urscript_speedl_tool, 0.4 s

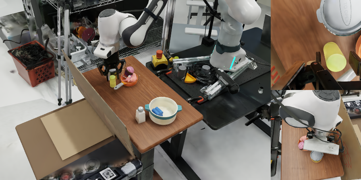R -109 804 1011, 1 100 0, 96 -1 28, 49. Camera 854, 0 66 75, 100 -1 0

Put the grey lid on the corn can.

speedl(in_tool([0.062, 0.011, -0.130, 0.01, 0.10, -0.24]), a=5)
rq_move(1)
